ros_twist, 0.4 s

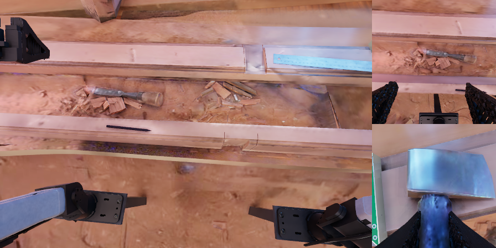R 416 -591 145, 36 -13 -92, -27 -96 3, 31. L 274 352 308, 46 -2 -89, 0 -100 2, 94. Camera 46 12 569, 36 7 -93, 8 -100 -4

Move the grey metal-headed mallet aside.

right_twist: {linear: {x: -0.030, y: 0.041, z: -0.063}, angular: {x: 0.16, y: 0.22, z: 0.06}}
right_gripper: {position: 0.064}
left_twist: {linear: {x: 0.000, y: 0.000, z: 0.000}, angular: {x: 0.00, y: 0.00, z: 0.00}}
left_gripper: {position: 0.094}
